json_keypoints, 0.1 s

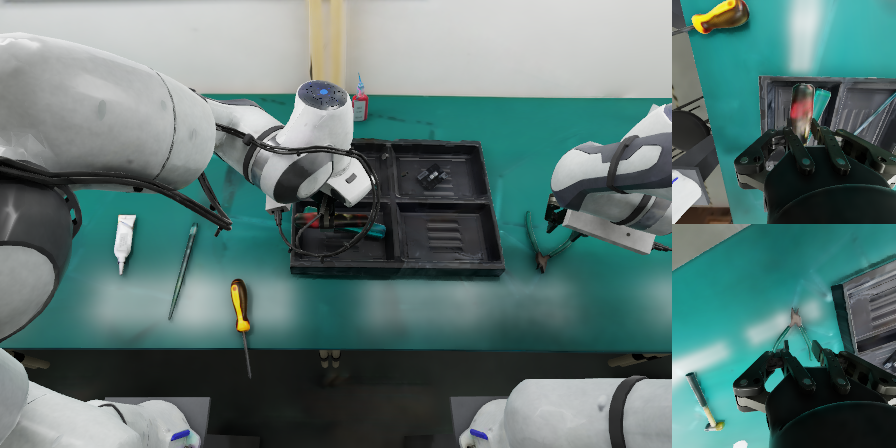R 388 -487 92, 0 0 -100, 41 91 0, 44. L 413 8 100, -3 0 -100, 100 3 -3, 36. Camera 2 -6 847, 47 -1 -88, 0 -100 1
{"right": {"points": [387.7, -486.8, 212.4, 374.6, -516.4, 92.4, 400.7, -457.7, 92.3]}, "left": {"points": [416.7, 7.8, 220.0, 441.2, 9.1, 99.2, 384.8, 7.4, 101.0]}}

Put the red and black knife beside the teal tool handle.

{"right": {"points": [387.5, -487.0, 212.4, 374.4, -516.6, 92.4, 400.8, -457.7, 92.3]}, "left": {"points": [394.9, -12.9, 205.0, 404.5, -14.3, 85.0, 384.3, -11.8, 85.1]}}
